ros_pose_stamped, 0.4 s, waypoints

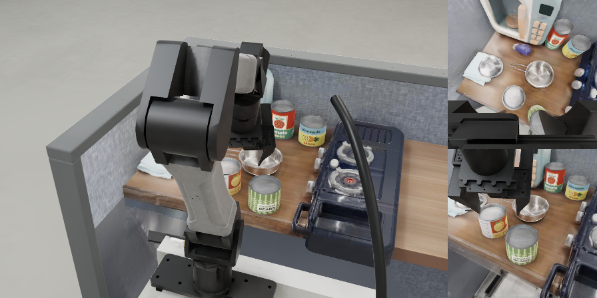R 245 35 87, 49 21 -85, 39 -92 0, 74. Camera -505 -198 629, 79 28 -55, 33 -94 0
pose: {position: {x: 0.2449, y: 0.0349, z: 0.0868}, orientation: {x: -0.942, y: -0.190, z: -0.271, w: 0.055}}
gripper: {position: 0.0740}

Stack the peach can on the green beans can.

pose: {position: {x: 0.2475, y: 0.0567, z: 0.0839}, orientation: {x: -0.950, y: -0.231, z: -0.203, w: 0.049}}
gripper: {position: 0.0736}
